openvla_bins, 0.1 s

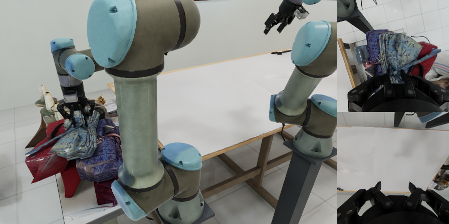R 493 -380 1186, -22 56 80, -88 25 -41, 88. L -343 44 970, 1 87 50, -97 13 -21, 38. Camera 788, -1 -87 -50

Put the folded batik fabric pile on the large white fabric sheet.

128 128 128 128 128 128 255 128 130 129 128 128 128 109
